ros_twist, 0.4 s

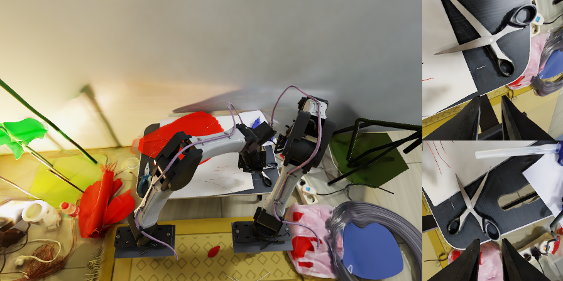R 305 -314 99, -7 42 -91, 87 -41 -26, 22. L 216 -217 85, -10 -33 -94, -17 -92 35, 21. Camera -180 -35 902, 56 -1 -83, -4 -100 -2

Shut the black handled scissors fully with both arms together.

right_twist: {linear: {x: 0.004, y: -0.018, z: -0.088}, angular: {x: 0.06, y: 0.11, z: 0.41}}
right_gripper: {position: 0.022}
left_twist: {linear: {x: -0.028, y: -0.061, z: -0.035}, angular: {x: 0.12, y: 0.35, z: 0.56}}
left_gripper: {position: 0.021}
